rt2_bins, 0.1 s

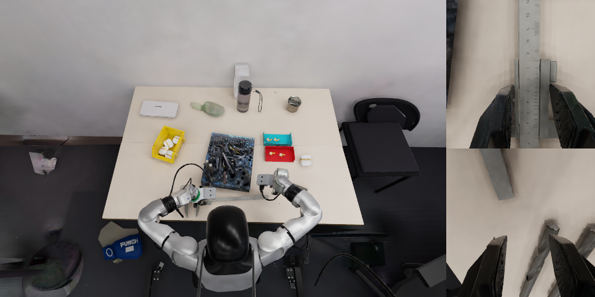R 259 -235 53, -6 0 -100, 96 -26 -6, 34. L 241 88 15, 0 -37 -93, -100 1 0, 29. Camera -29 12 1076, 45 -2 -89, -6 -100 -1

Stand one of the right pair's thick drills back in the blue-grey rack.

0 129 122 126 116 131 122 149 128 128 128 128 128 128 255
